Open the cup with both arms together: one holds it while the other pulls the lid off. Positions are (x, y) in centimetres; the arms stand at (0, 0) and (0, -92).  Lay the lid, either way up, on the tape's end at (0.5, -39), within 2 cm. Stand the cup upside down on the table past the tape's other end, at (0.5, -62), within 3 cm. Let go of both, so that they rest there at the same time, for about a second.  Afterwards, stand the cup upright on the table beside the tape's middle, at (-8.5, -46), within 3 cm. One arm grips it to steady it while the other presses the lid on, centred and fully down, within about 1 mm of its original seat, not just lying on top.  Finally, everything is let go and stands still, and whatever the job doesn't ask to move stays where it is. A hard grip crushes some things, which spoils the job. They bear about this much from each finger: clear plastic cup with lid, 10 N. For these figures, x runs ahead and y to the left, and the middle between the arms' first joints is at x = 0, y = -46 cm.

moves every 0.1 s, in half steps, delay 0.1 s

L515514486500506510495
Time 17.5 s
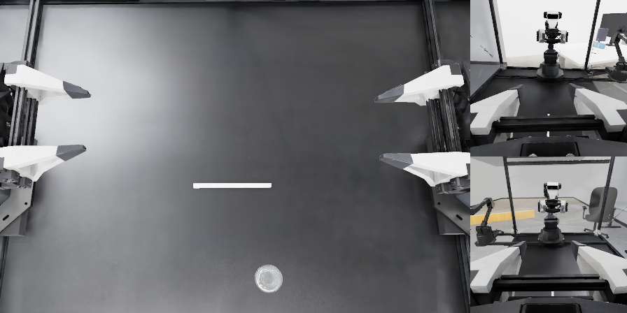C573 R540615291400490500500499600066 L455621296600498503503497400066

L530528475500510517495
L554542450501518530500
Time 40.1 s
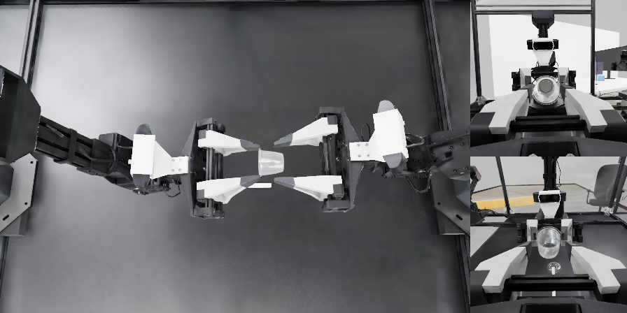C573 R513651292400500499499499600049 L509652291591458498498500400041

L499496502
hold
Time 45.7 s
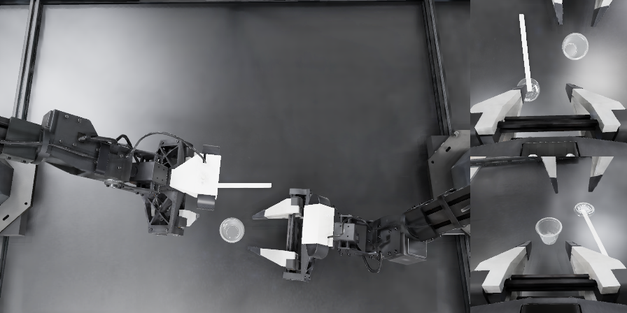C573 R505691271408537512513500599050 L480686286542590497493500400059

L480532542500488500500
L497532522498492499500
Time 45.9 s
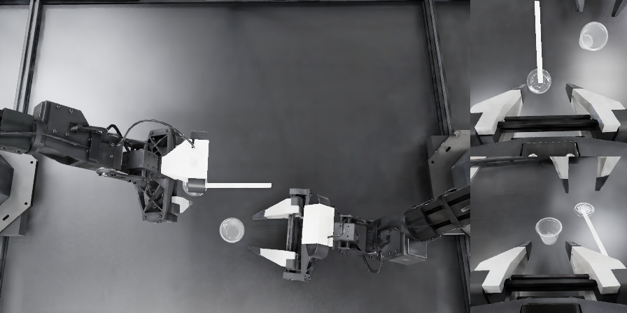C573 R505691271408537512513500599050 L477689292543590499498500400059

L499528509
L495518504
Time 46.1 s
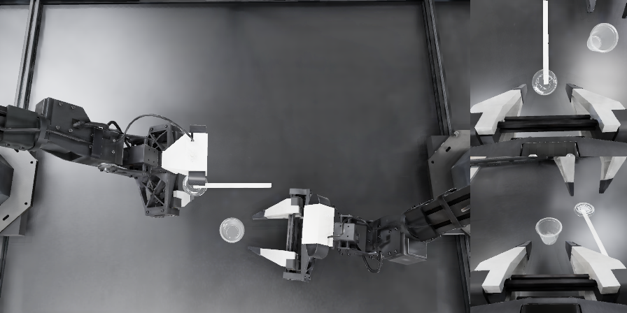C573 R505691271408537512513500599050 L478690293544590500500500400059

L492512504
L492510504
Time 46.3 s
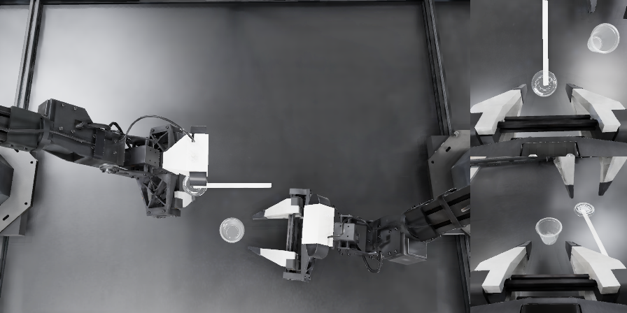C573 R505691271408537512513500599050 L478691293544590500500500400059

L492510504
L490510503
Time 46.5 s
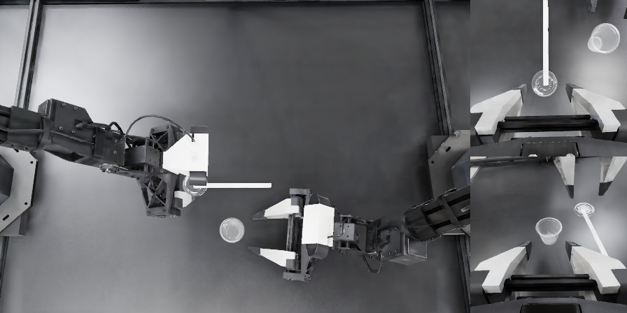C573 R505691271408537512513500599050 L478691293544590500500500400059

L493506503
L496504502
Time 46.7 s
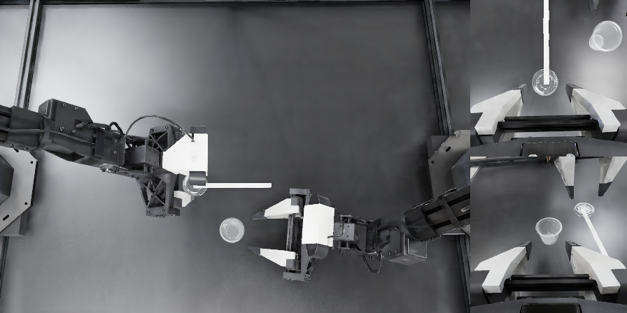C573 R505691271408537512513500599050 L477692293544590500500500400059

hold
hold
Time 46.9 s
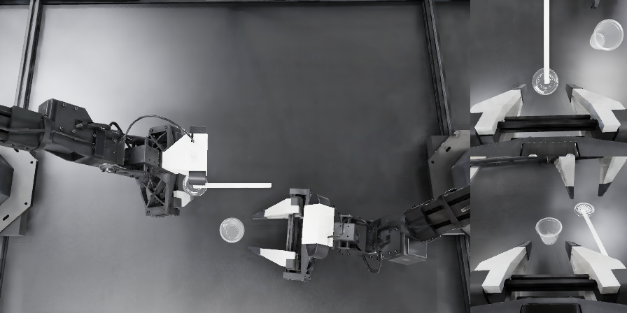C573 R505691271408537512513500599050 L477692294543590500500500400059

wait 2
R489510502500502500500 L503510500
R476520503 L510518500
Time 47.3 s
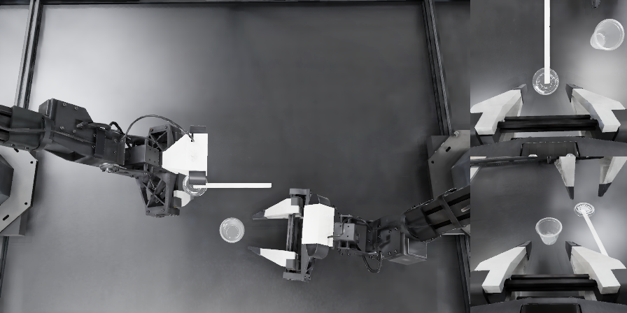C573 R505691271408536512513500599050 L477693294543590500500500400059

R463530508500506500500 L514522500
R458536512501506498500 L519522501
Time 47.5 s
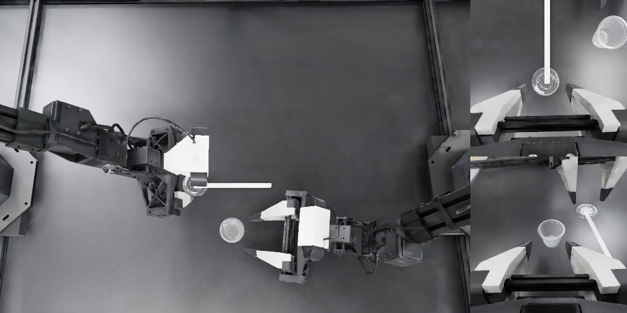C573 R503692270407536512513500599050 L477695294542591500500500400059

R461532514501506498500 L520514502
R468526514 L519510501
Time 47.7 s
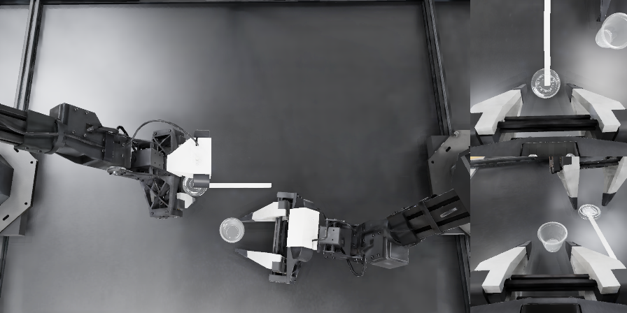C573 R499694270408536513514501599050 L478697294542591500500500400059

R482518512501504498495 L514502500501500498495
R491512509501502498495 L513496499501500498495
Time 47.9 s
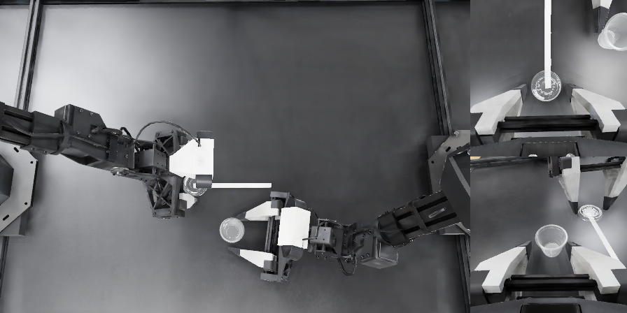C573 R497695271408536514515501599049 L478699294542591500500500400058

R497512508501502498495 L508496499501500498495
R500510507501500498495 L511494498500500497495
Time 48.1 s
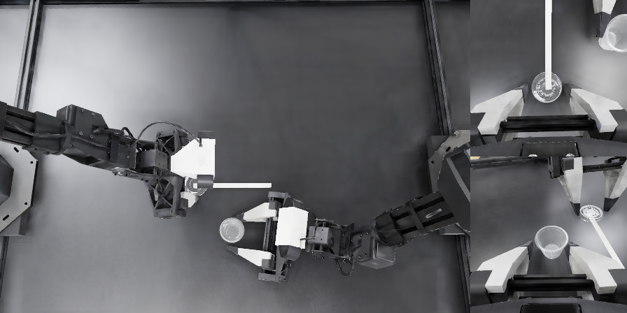C573 R496695271408536514516501599045 L479699294542591500500500400055

R500508507501500498495 L510494497500500497495
R500508510502502497495 L510494497500500497495
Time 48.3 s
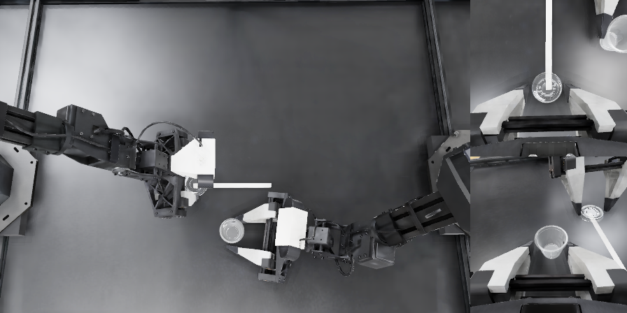C573 R496695271408536514515501599042 L479699294542591500501500400051

R500508507501502498495 L506496499501502498495
R499504504501500498495 L506496499500500497495
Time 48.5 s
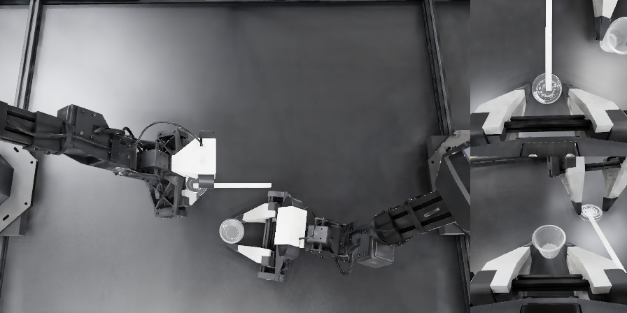C573 R496696272408536515516500599038 L479698294542591500500500400048

R500502500500500500495 L504496498
R498500499500500500495 L504498498
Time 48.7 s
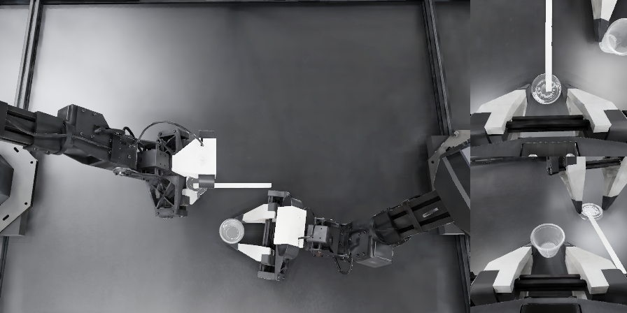C573 R496697272408537515516500599035 L480698294543590500501500400046

R500502500500500500495
hold
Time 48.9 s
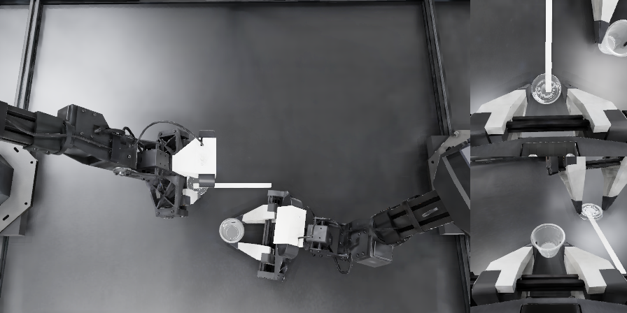C573 R496697272408537515516500599032 L480698294543590500501500400046

hold
hold
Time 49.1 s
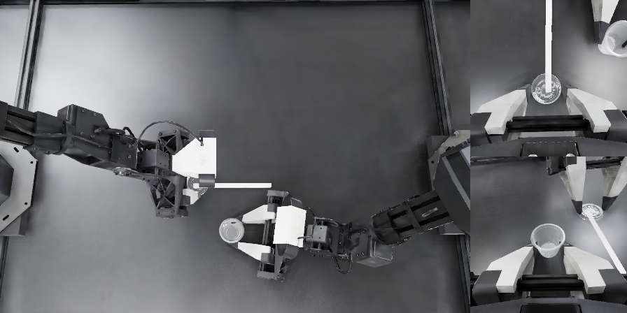C573 R496697272408537515516500599032 L480698294543590500501500400046

R500500500500500500495 L498484499500500500495
R500500500500500500508 L498468499500500500495
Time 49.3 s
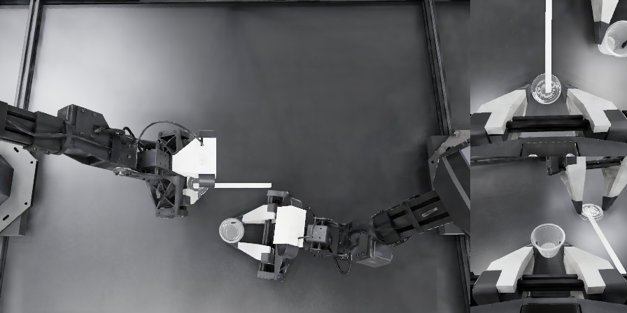C573 R496697272408537515516500599032 L480698294543590500501500400046

L505438489500504500495
L514416480501506498508
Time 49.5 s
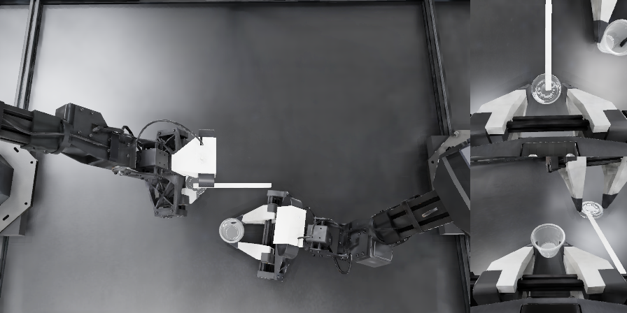C573 R496697272408537515516500599031 L479696294542591500500500400046

L530416453500514497500
L545426429500518497500
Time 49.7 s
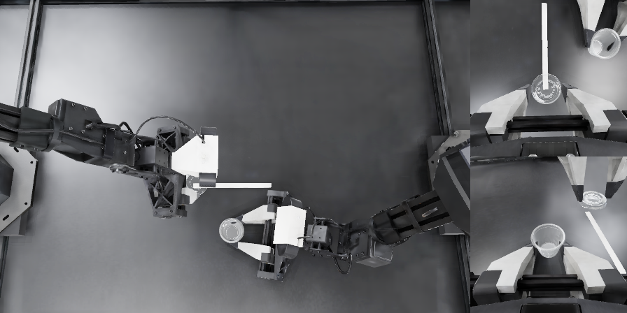C573 R496697272408537515516500599031 L481690292542591499498500400046

L556454412500522497500
L564474405500524497500
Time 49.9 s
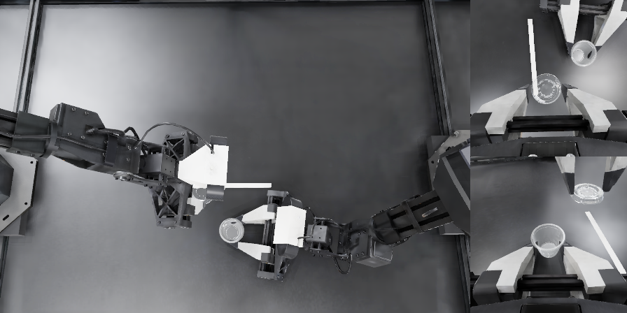C573 R496697272408537515516500599031 L485684285542591496492500400046

L557508422500518500500
L548526438500514500500
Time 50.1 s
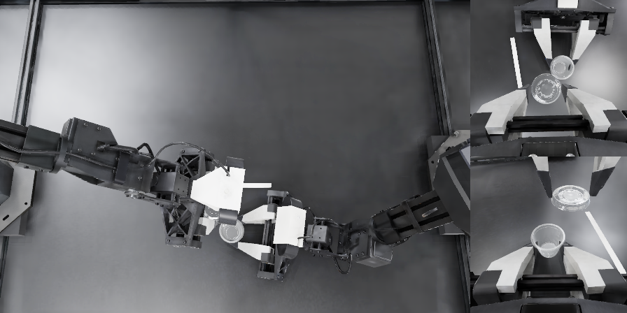C573 R496697272408537515516500599031 L491682277543590493485500401046

L534532465500506500500
L524528480
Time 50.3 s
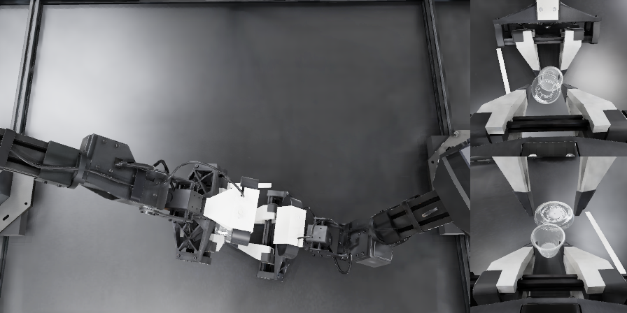C573 R496697272408537515516500599031 L494685272542590492481500402046

L515516493
L508504496
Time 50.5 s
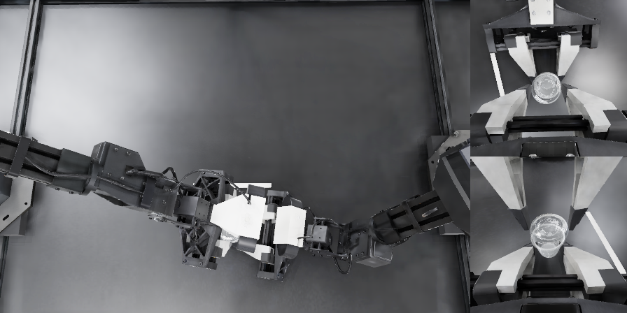C573 R496697272408537515516500599031 L496688271542591492481500402046

L505496496
L502498497
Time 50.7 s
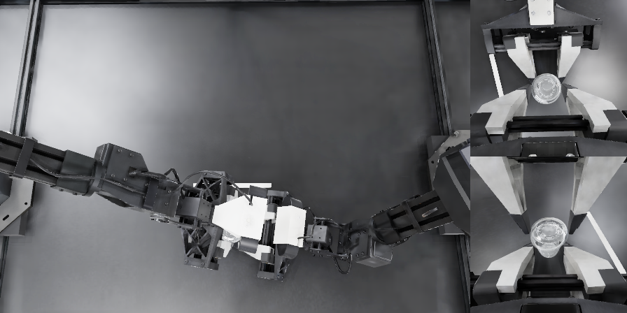C573 R496697272408537515516500599031 L496689271542591492481500402046

L504496498
L502496497
hold
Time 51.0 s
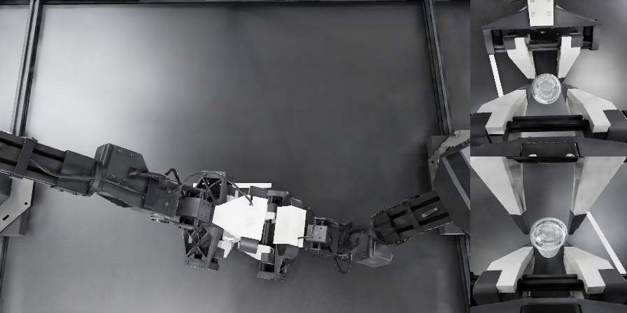C573 R496697272408537515516500599031 L496689271542590492481500402046

hold
hold
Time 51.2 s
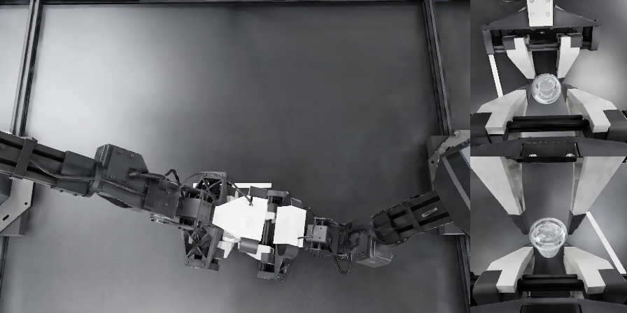C573 R496697272408537515516500599031 L496689271542590492481500402046

L502496501
hold
L500500500
L500502503500500500500
L498506503
L496512502502502504500
L496512502
L496516502
